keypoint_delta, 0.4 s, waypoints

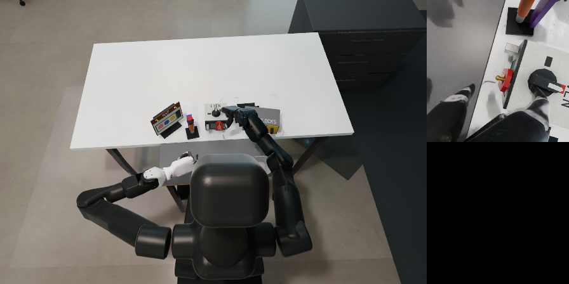R 27 1060 664, -35 93 -13, -33 1 94, 79, tips 0 78 171, 1 169 178, -12 94 122, -29 102 125, -46 106 121. L -119 1040 477, 10 37 92, 99 6 -13, 44, tips -3 100 159, -3 166 162, 11 110 106, 31 106 108, 49 108 108. Camera 1174, -1 89 46, 100 1 0

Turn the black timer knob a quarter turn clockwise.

R530458471474511531470472535t500501500m500500500r500500500 L500500500504501500496500501t500500500i500499500m500500500
